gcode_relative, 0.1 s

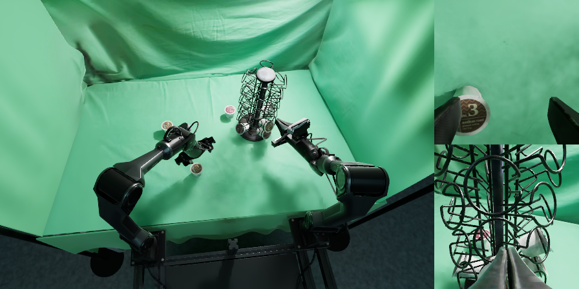R 362 -218 178, 88 45 -16, 45 -89 0, 0. L 294 87 92, 20 -19 -96, 39 -88 26, 74. Camera -163 46 991, 48 -3 -87, -8 -100 -1

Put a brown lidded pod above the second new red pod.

T2 G91 G1 X-4.2 Y3.4 Z0.6 A0.6 B1.7 C1.5 S73.9
